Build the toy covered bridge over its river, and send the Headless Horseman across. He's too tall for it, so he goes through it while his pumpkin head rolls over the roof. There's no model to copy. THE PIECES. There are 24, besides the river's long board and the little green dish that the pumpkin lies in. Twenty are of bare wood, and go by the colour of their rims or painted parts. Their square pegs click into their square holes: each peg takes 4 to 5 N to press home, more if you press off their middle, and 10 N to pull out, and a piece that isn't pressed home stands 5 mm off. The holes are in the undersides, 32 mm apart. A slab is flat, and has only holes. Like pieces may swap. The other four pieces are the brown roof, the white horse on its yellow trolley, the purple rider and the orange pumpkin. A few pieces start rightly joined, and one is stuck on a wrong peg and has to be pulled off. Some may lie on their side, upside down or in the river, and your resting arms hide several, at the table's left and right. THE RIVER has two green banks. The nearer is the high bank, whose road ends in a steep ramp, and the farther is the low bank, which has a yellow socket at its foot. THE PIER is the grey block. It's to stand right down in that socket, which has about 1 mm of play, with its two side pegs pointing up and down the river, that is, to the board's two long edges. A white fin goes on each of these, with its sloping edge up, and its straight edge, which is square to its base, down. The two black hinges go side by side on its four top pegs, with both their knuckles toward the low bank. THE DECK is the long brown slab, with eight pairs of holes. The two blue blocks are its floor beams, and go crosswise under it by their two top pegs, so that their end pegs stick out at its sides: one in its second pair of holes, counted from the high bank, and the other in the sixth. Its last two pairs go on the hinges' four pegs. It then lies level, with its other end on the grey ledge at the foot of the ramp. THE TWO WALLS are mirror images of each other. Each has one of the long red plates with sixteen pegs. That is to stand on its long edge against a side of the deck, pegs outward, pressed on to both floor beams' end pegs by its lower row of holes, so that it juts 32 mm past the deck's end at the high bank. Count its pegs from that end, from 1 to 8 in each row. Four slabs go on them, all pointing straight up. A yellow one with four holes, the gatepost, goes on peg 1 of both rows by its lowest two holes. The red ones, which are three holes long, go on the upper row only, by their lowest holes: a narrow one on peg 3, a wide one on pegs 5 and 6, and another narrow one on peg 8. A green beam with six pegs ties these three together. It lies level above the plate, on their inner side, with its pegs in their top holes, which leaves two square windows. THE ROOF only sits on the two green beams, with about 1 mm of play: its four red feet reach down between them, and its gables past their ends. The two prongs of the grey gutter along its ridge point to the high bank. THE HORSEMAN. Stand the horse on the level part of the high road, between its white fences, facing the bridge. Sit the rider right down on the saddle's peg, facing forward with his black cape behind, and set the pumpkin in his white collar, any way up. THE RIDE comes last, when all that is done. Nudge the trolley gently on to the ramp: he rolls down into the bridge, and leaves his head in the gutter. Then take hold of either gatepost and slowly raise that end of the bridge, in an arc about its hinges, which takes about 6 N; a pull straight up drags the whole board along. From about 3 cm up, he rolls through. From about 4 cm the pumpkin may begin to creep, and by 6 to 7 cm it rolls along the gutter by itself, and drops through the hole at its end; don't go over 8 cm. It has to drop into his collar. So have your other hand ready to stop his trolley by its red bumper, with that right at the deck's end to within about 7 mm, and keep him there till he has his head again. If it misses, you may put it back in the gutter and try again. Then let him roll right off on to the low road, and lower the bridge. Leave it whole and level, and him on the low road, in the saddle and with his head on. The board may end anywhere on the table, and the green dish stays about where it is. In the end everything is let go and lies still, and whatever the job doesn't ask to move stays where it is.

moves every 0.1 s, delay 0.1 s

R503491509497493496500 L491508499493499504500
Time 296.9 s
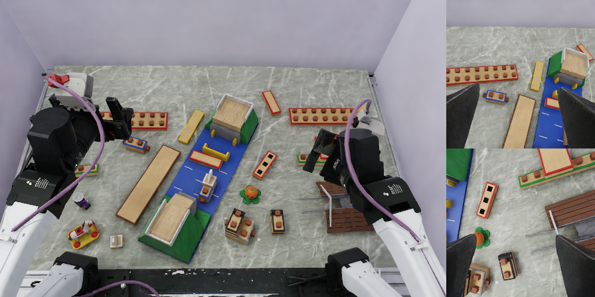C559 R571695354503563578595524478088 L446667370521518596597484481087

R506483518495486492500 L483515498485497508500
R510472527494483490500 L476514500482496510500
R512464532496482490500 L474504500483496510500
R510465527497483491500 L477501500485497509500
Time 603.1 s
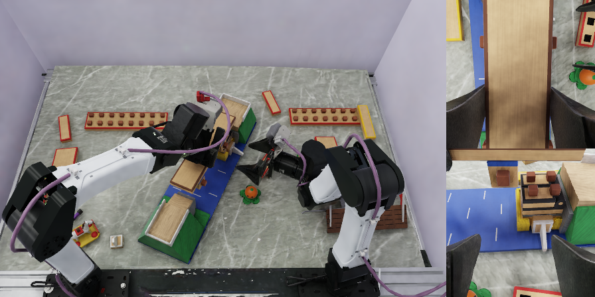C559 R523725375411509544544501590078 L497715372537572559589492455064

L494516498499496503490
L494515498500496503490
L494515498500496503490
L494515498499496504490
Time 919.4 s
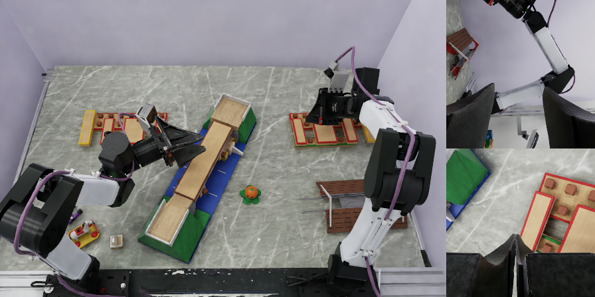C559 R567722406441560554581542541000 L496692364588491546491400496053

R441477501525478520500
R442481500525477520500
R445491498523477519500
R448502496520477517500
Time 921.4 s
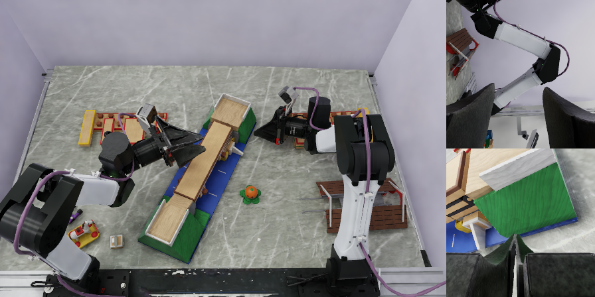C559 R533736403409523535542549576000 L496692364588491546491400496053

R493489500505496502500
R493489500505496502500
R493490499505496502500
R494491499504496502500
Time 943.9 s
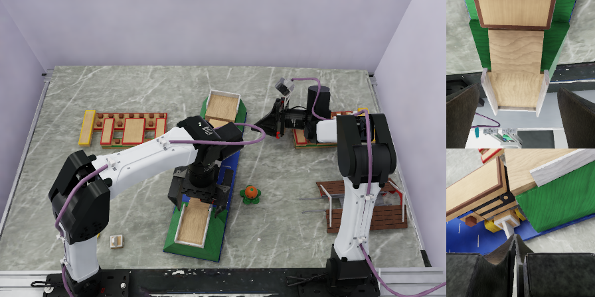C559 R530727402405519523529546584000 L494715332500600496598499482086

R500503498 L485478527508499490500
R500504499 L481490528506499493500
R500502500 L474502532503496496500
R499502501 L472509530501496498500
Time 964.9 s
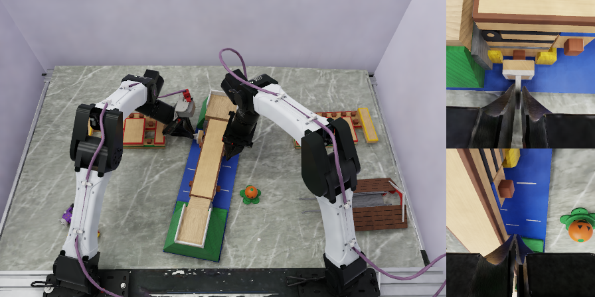C559 R513728375478598500594521471000 L489741402585550483481499402006

L510496497500501498495
L511495496500501497495
L509495496499501496495
L511494495499501496495
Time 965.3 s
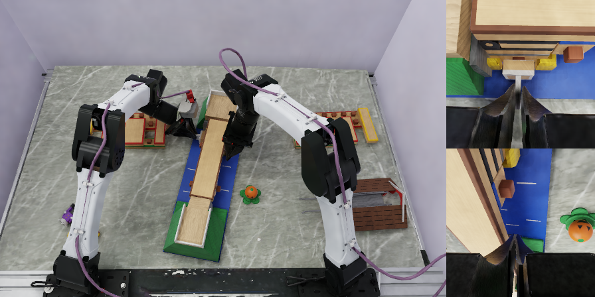C559 R513728375478598500594521471000 L491741401585550483481500402006

L513493493499502495495
L513493493499502495495
L513493493499502495495
L513494493499502495495
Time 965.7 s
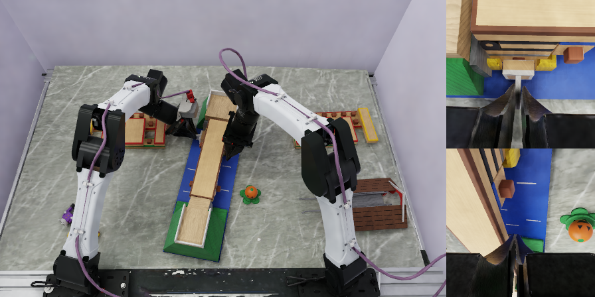C559 R513728375478598500594521471000 L491741401585550483481499402006

L513493493499502495495
L512493493499502495495
L512493493499502495495
L512494494499502495495
L511494494499502495495
L509494495499502496495
L507494496499501496495
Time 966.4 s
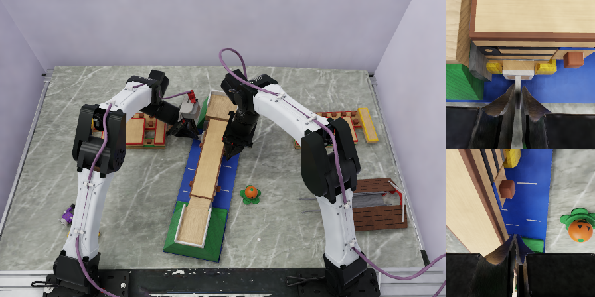C559 R513728375478598500594521471000 L492741401585549483480500402006

L507494496499501496495
R500504500 L506494496499501496514
R500508499 L506494496499501496506
R500510499 L501497500499500498500
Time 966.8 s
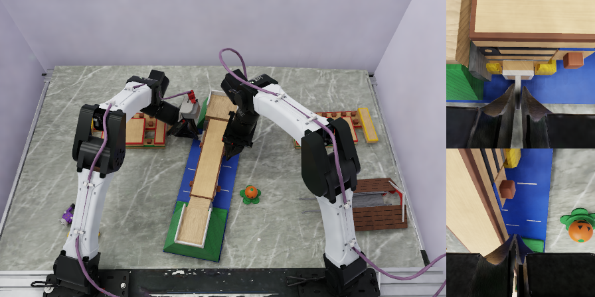C559 R513729375478598500594521471000 L494740400586548482479500402015

R500509500 L490502507500498502500
R499517502500501499500 L489502506499498502500
R498527502500500498500 L490502506499498502500
R498534501499500497500 L503497499499500498500
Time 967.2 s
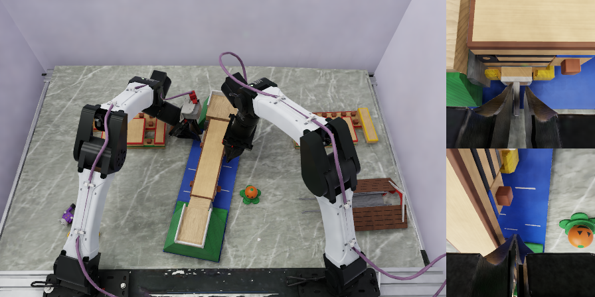C559 R513732375478598500594521472000 L494740400586548482479500402011

R498537502498500496500 L516492494498503495500
R498531503498500496500 L518492493498503494500
R500521503499501497500 L527487487498505491500
R501512502 L537481482497508487500
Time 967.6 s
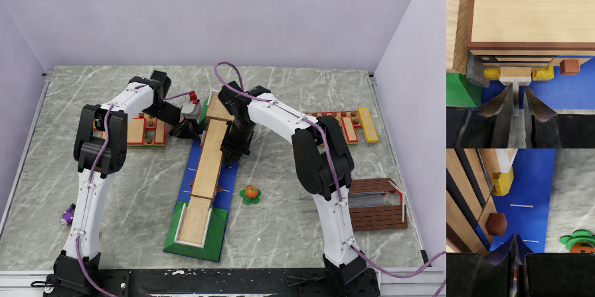C559 R513740375481598498594518472000 L494740400586548482479500402011

R501507501 L536482482497508487500
R499506502 L534482483497507488500
R497505503 L531482484497507488500
R495505504 L529482484496506488500
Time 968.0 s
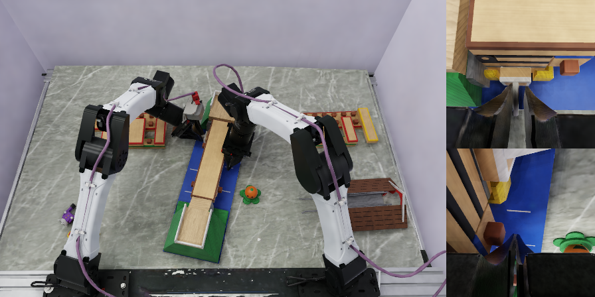C559 R514741374484599498595514473000 L496740400586548481478501402011

R495505504 L529482484496506488500
R495505504 L528482484496506488500
R495505504 L517488491497503492500
R495504504 L505493498497500495500
R495504504 L506493497497501495500
R496494504501502503500 L501495500498499497500
R497485504502502504500 L496498502498499499500
R497478504502502505500 L493499504498498500500
R498473504502502505500 L490501506499497501500
R498469503502502506500 L488501507499497501500
R497466503502502506500 L487502507499496502500
R497464502502502506500 L484502508499496502500
R497462502502501506500 L481502508499497502500
R497461502502501506500 L479502509499497502500
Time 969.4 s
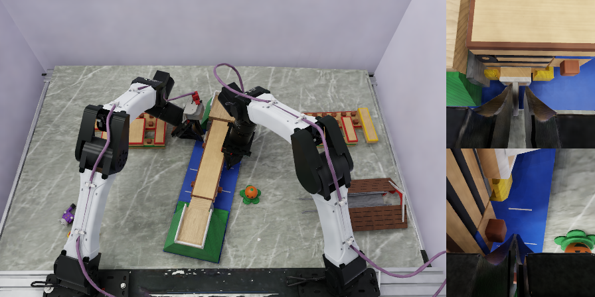C559 R514739374483599498595515472000 L496740400586548481478501402011

R498461502502501505500 L476502509499497502500
R500462501502501504500 L474502509499497502500
R501466500501500504500 L475504509498496502500
R501469500501500504500 L477505508498496502500
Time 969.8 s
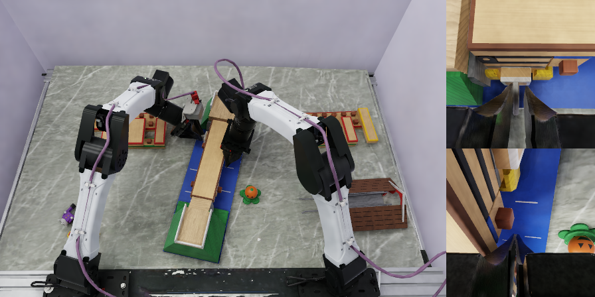C559 R513736375482598499594517471000 L495739400586547481477502403011

R502471500501500503500 L477506508497496503500
R502472500501500503500 L477506508497496503500
R502473500501500503500 L478506508497496503500
R503474500502500503500 L478507508497496503500
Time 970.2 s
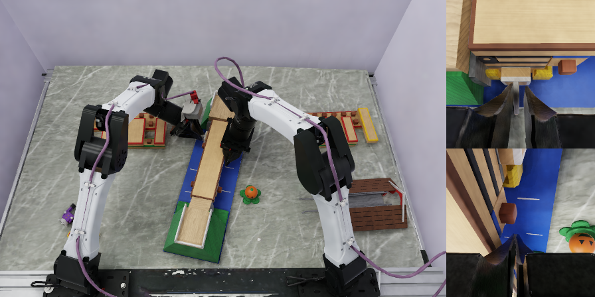C559 R513735375481598498594518471000 L495738400586547481477502403011

R503477499 L480509507498496503500
R503484499 L485512506499497503500
R503493498 L493512504501499503500
R503503498 L499511502501501503500
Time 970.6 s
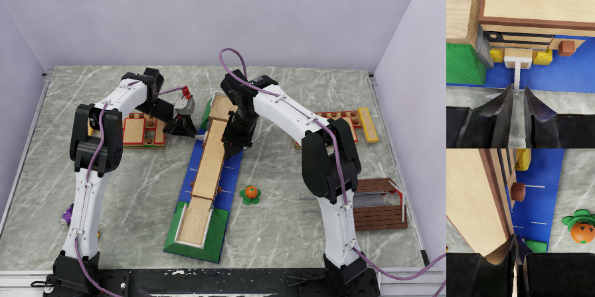C559 R512727376477597502593522471000 L489738402587546483482498402011

R503507498 L501509502502501503500
R503507498 L501505502503501502500
R503507498 L502502502503501502500
R503507499 L502500501
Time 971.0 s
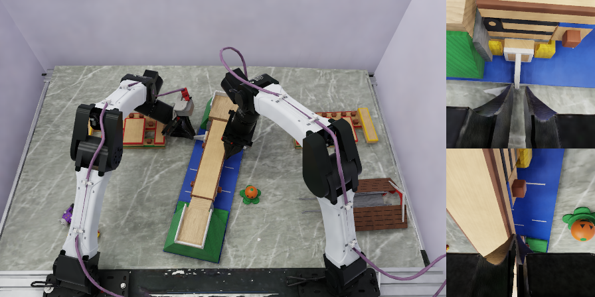C559 R512727375477597501593522471000 L488741402586548483482497402011

R502507499 L503499500
R502506499 L503499500
R502506499 L502498500
R502506499 L501498500
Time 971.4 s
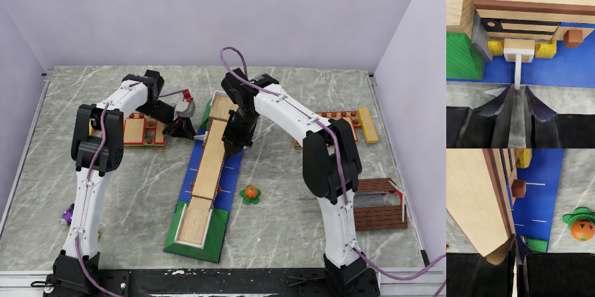C559 R513727375477597501593522471000 L489741402585549483481499402011

R502506499 L500498500
R502506499 L499498500
R502505499 L499498500
R502504499 L499498499
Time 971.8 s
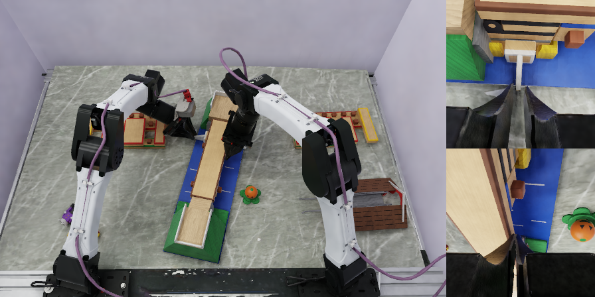C559 R513728375478597501593521471000 L489741402585549483481499402011

R501502499 L499498499
L499498499
L499498500
L500497500
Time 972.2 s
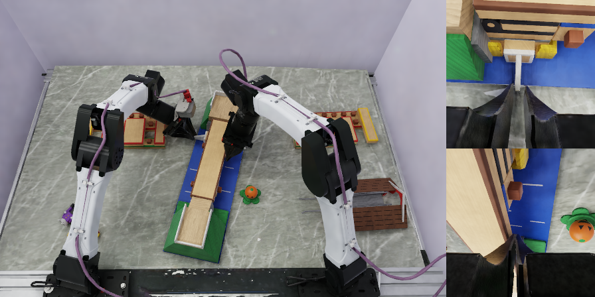C559 R513728375478598500593521471000 L489741402585549483481499402011

L500497500
R503494501500499500500 L495490501
R506488501500497499500 L491482502
R515487508503495499500 L487475503
R520486517507493499500 L486468504
R529488525510492499500 L487473504
R535488529512490498500 L490480503
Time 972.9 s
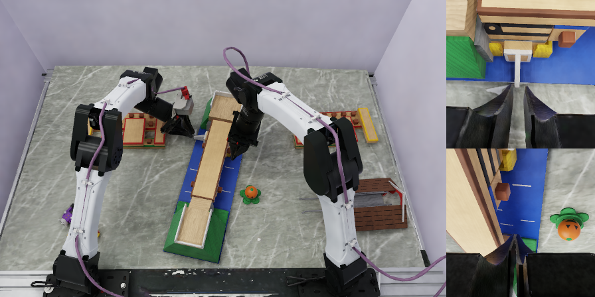C559 R519728377480598499595519475000 L487737402585549482480499402011

R530487526512491498500 L495487501
R530486526513490498500 L498489501
R530485527513490498500 L499489503
R534484530514489498500 L498489504
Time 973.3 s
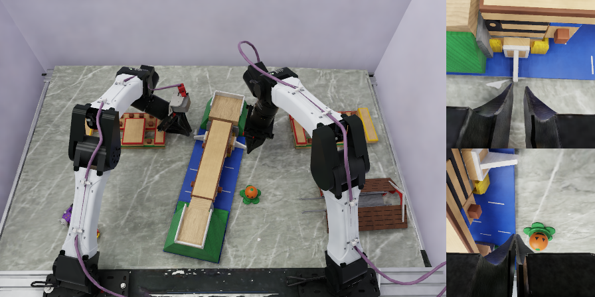C559 R530729383483599503597517483000 L486736401585549481480498402011

R526484526513492498500 L499490504
R527483528514492498500 L499493503
R527482530514492497500 L499495501
R532482534515491497500 L499496501
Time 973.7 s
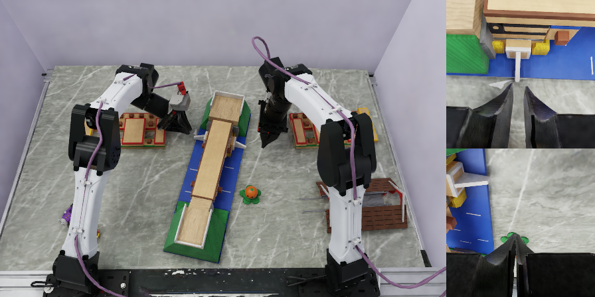C559 R540729388486599506599514491000 L486734402585549482480498402011

R528481531514493497500 L499496501
R529483534515493496540 L500497501
R529485535515492496540
R532486539515491495540
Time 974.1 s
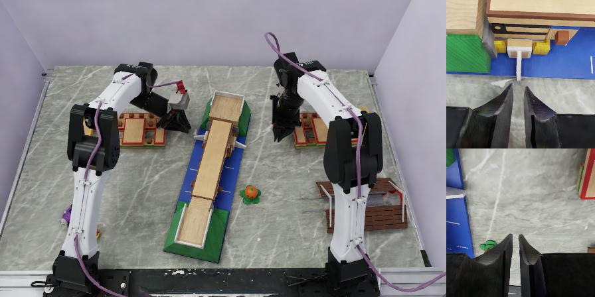C559 R550728393489599512599511497038 L485733402585549483480499402011

R527487536514493496520
R529493537513494495516
R526500535512494495507
R525502535511494495500
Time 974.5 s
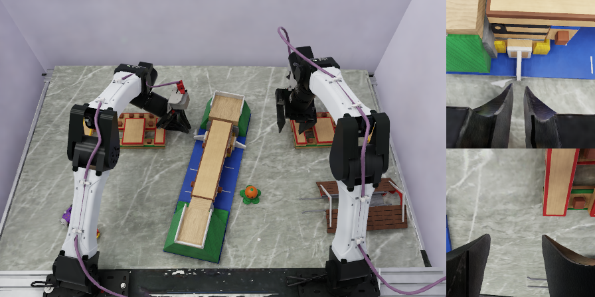C559 R560728400492598518600507503057 L485733403585549483480499402011

R523501534511496495500
R516495530511497496500
R510496526510498498500
R506498523509498499500
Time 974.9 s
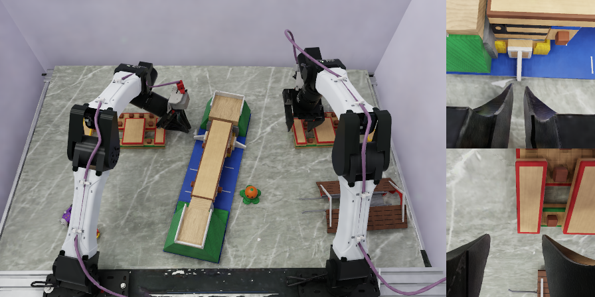C559 R566731404496598520600503506057 L485733403585549483480500402011

R505501521507499499500
R505503518506500499500
R504503516505500499500
R504502515506501499500
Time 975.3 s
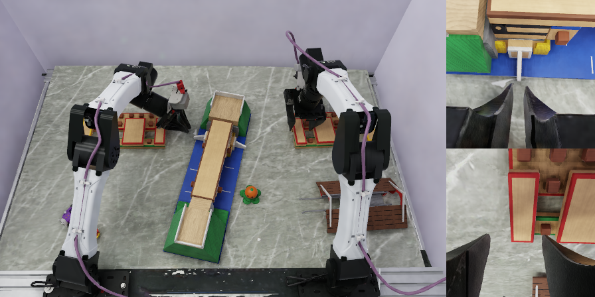C559 R568734406496598521600503507057 L485733403585549483480500402011

R504502515506501500500
R504503514505501500500
R504502512504501500500
R502501510504500500500
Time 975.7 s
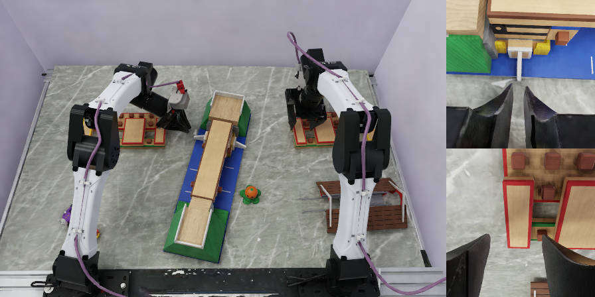C559 R569735407496597522600502506057 L485733403586549483480500402011

R500499510504500500500
R499497510505500500500
R499497509505500500500
R499497509504500500500
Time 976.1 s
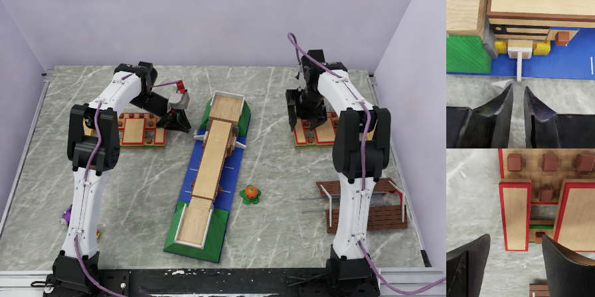C559 R569736408496597523600502506057 L485733403586549483480500402011

R499496508504500500500
R499496507503500500500
R500496505
R500496503
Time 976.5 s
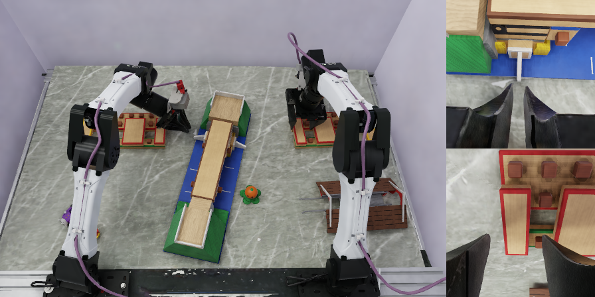C559 R569736409496597525600502506057 L485733403586549483480500402011

R500496502
R500496502
R500497501
R499497501
R499497501
R499497501
R500497501
R500497501
R500498501
hold
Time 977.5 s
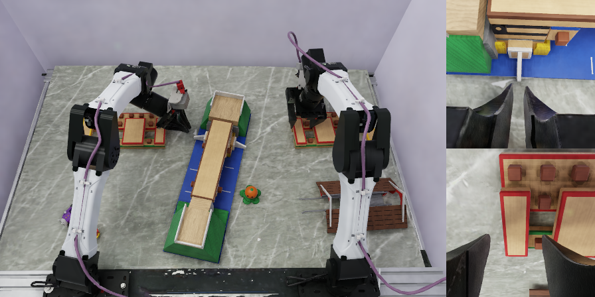C559 R569735410496597526600502506057 L485733403586549483480500402011

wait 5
R499506499
R498511500
R498514500500499499500
R498514500
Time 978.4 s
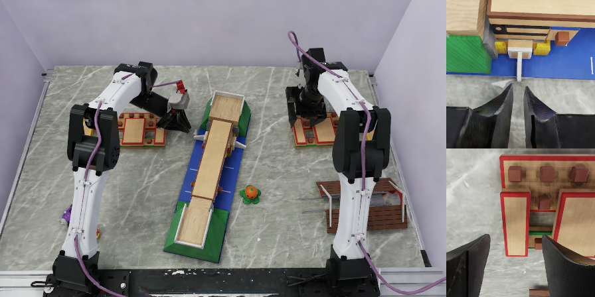C559 R569735411496596527600502506057 L485733403586549483480500402011

R498518499
R498520498
R498522498
R498523498
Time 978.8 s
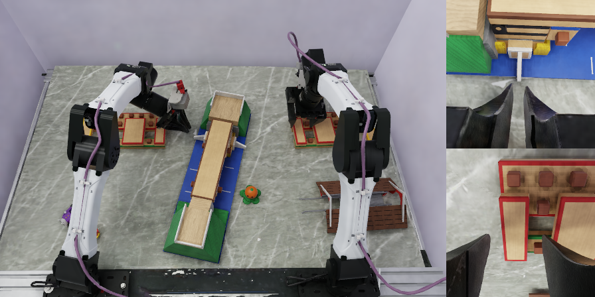C559 R569737411497596528600502506057 L485733403586549483480500402011

R499524498
R499523497497500499500
R499521496497499499500
R498519496497499499500
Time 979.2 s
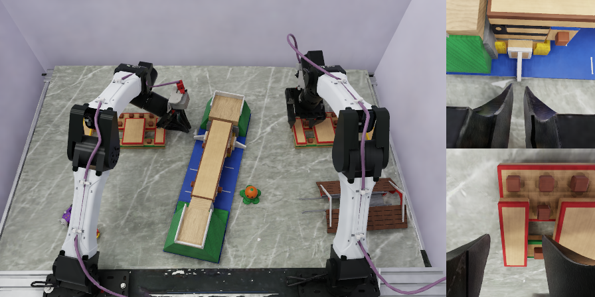C559 R569738412497596528600501506057 L485733403586549483480500402011

R498517496
R498517495
R498516495
R498515495
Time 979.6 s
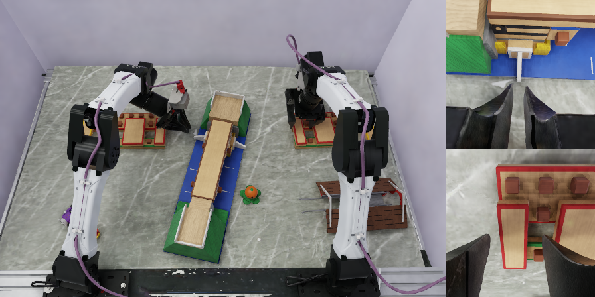C559 R570740411497596528600501506057 L485733403586549483480500402011

R498510497
R498504499
R498499501
R499498501
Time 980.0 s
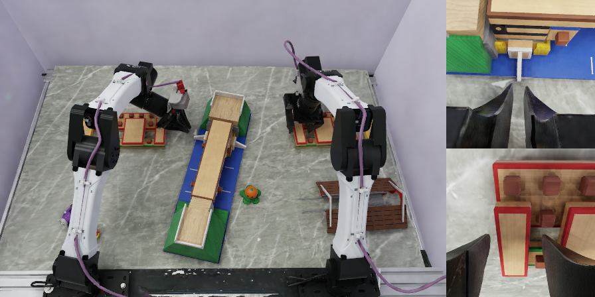C559 R569743411497597526600501507057 L485733403586549483480500402011

hold
hold
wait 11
R500499500500500500460
R500498500500500500460
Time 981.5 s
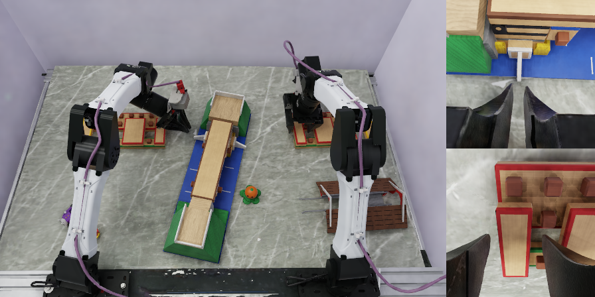C559 R569743411497597526600501507046 L485733403586549483480500402011

R500499500500500500460
R500499500500500500470
R500499500500500500470
R500499500500500500470
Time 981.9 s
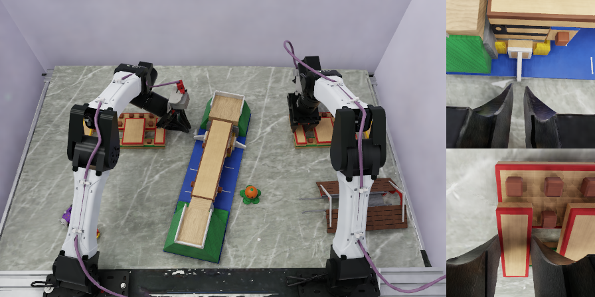C559 R569743411497597526600501507031 L485733403586549483480500402011

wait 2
R500494500
R500489499
R500483500
R500477500
R500474502
R499473504
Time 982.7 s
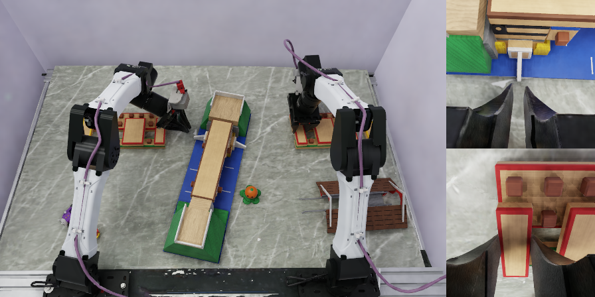C559 R569741409497597523600501507031 L485733403586549483480500402011

R500477504503501500490
R500480505504501500490
R500483506504501500490
R500483507505501500490
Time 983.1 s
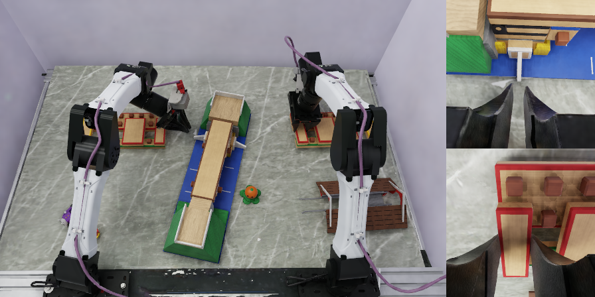C559 R569739409497598521600501507031 L485733403586549483480500402011

R500483507505501500490
R500483508505501500490
R500484508505501500490
R500485507505501500490
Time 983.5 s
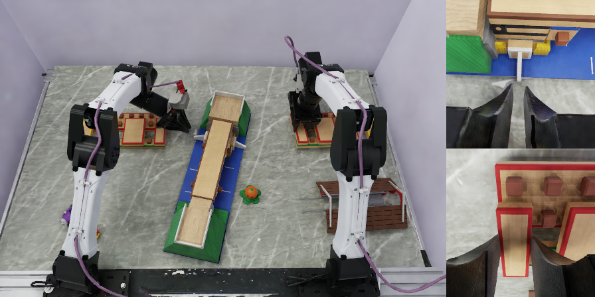C559 R569738409497597522600501507031 L485733403586549483480500402011

R500489505504501500490
R501492503
R501497502
hold
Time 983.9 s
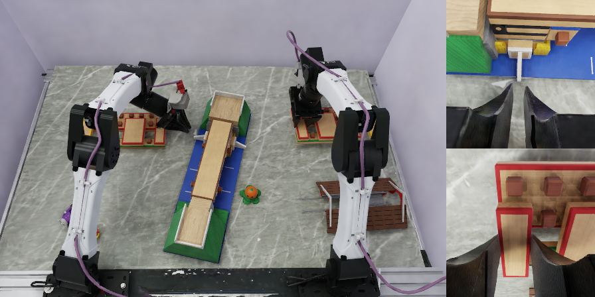C559 R569735410497597526600501507031 L485733403586549483480500402011

R501503501
R501503501
R501503501
R501503501
R501503501
R501502500
R501503500
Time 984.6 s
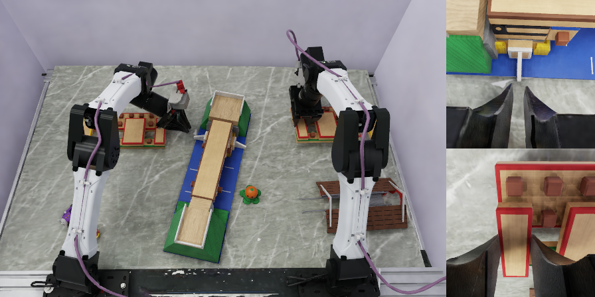C559 R569735411497596526600501507031 L485733403586549483480500402011

R501503499
R501503499
R501503499
R501503498
R501503498
R500503498
R498499494499494499490
R497495489499487499490
R494495480499480499490
R490493475500474499490
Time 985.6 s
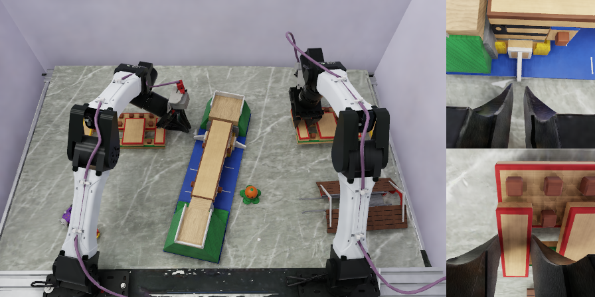C559 R570736408498597524599500512031 L485733403586549483480500402011

R485491471501471500490
R482490472502469501490
R482493472502468502490
R483496472502468502490
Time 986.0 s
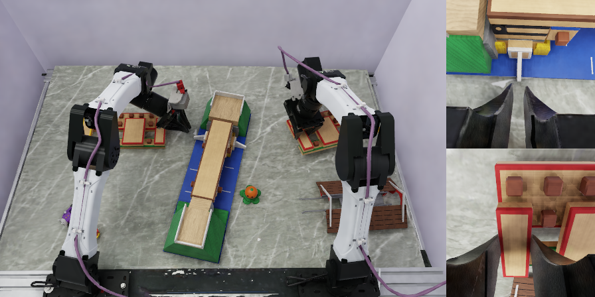C559 R567735398494598521593498536031 L485733403586549483480500402011

R483497471502468502490
R483498471502469503490
R482497472502469503490
R482497472502469504490
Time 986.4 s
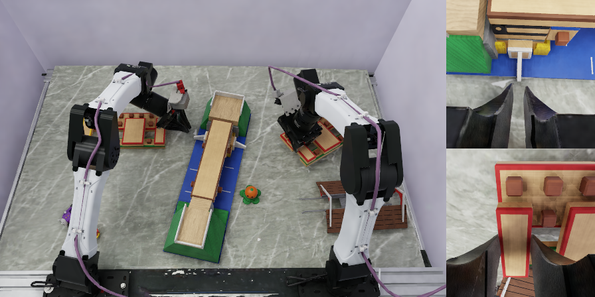C559 R564735386489598517580498560031 L485733403586549483480500402011

R482498472502469504490
R482499471502468504490
R481499470503468504490
R481499470503469505490
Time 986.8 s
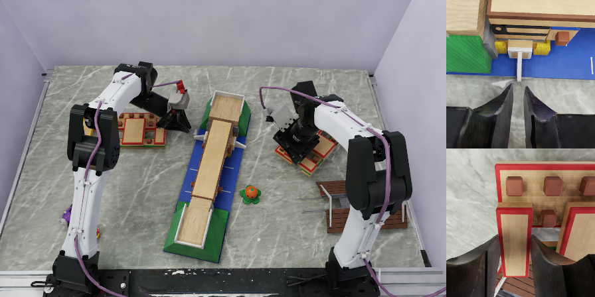C559 R562735376486598514562498579031 L485733403586549483480500402011

R481499471503470505490
R482499476503473506490
R484500483502478506490
R484503487502482506490
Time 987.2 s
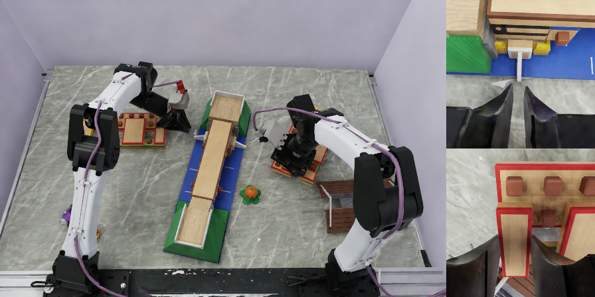C559 R560735367482598512541497591031 L485733403586549483480500402011

R484505490502484506490
R485505492502488506490
R486506495501491506490
R488506499501494506490
